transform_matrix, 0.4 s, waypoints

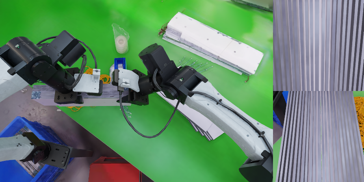R 244 142 171, -23 76 -61, 96 27 -2, 47. L 209 267 181, 3 -16 -99, -96 -27 2, 47. Camera 69 47 734, 33 8 -94, 23 -97 0
right matrix: -0.151 0.962 -0.229 0.244 0.590 0.273 0.760 0.142 0.793 -0.020 -0.609 0.171; gripper: 0.047
left matrix: 0.265 -0.964 0.029 0.209 -0.950 -0.266 -0.163 0.267 0.164 0.016 -0.986 0.181; gripper: 0.047

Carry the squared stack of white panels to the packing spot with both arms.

right matrix: -0.141 0.972 -0.190 0.255 0.615 0.237 0.752 0.150 0.776 -0.011 -0.631 0.174; gripper: 0.061
left matrix: 0.232 -0.972 0.047 0.219 -0.946 -0.236 -0.220 0.273 0.225 0.006 -0.974 0.200; gripper: 0.001
